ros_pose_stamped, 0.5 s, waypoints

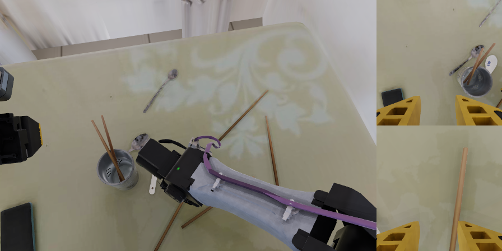R 224 21 31, 13 4 -99, -51 -86 -10, 30. L 277 275 303, 45 -1 -89, 1 -100 2, 28. Camera 97 19 698, 40 -4 -92, -9 -100 0
right_pose: {position: {x: 0.2243, y: 0.0215, z: 0.0312}, orientation: {x: -0.962, y: 0.266, z: -0.055, w: 0.038}}
right_gripper: {position: 0.0300}
left_pose: {position: {x: 0.2775, y: 0.2745, z: 0.3028}, orientation: {x: 0.972, y: 0.009, z: 0.233, w: 0.008}}
left_gripper: {position: 0.0275}

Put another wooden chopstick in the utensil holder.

right_pose: {position: {x: 0.2107, y: 0.0082, z: 0.0260}, orientation: {x: -0.957, y: 0.291, z: 0.003, w: -0.002}}
right_gripper: {position: 0.0305}
left_pose: {position: {x: 0.2773, y: 0.2747, z: 0.3027}, orientation: {x: 0.973, y: 0.009, z: 0.232, w: 0.007}}
left_gripper: {position: 0.0278}
